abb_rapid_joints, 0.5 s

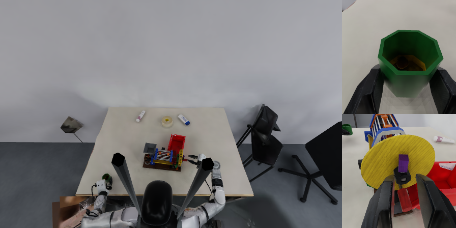R joints -52 -63 36 35 64 -13 75, 339 -151 170, 31 94 -16, 95 -30 9, 21. L joints 18 84 -38 10 -98 -50 -5, 218 399 42, 91 21 -36, 22 -98 0, 46. Camera -49 -47 1061, 65 3 -76, 6 -100 1
T_ROB_R: MoveAbsJ [-51.9,-62.9,35.7,35.2,64.4,-12.8,74.9], vmax, fine, tool0;
T_ROB_R: g_MoveTo 20.9;
T_ROB_L: MoveAbsJ [18.3,83.5,-38.1,9.8,-97.7,-50.0,-4.5], vmax, fine, tool0;
T_ROB_L: g_MoveTo 45.7;

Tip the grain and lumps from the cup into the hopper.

T_ROB_R: g_MoveTo 20.5;
T_ROB_L: MoveAbsJ [19.9,82.3,-34.6,10.1,-96.0,-48.3,-3.8], vmax, fine, tool0;
T_ROB_L: g_MoveTo 0.8;
